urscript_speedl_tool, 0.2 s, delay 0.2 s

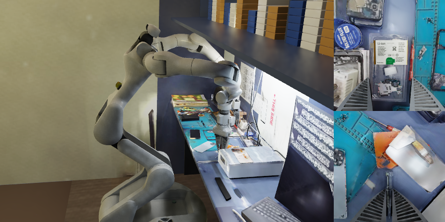R 313 848 1636, -1 100 0, 73 0 -68, 8. L 422 818 1967, -1 100 1, -99 -1 -16, 84. Base. Camera 867, 0 34 94, 100 0 0

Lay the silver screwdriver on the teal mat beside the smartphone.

speedl(in_tool([-0.014, -0.018, -0.057, 0.01, -0.03, 0.03]), a=5) # right
rq_move(255) # right
speedl(in_tool([0.000, 0.000, 0.000, 0.00, 0.00, 0.00]), a=5) # left
rq_move(76) # left
set_base([0.000, 0.000, 0.00])
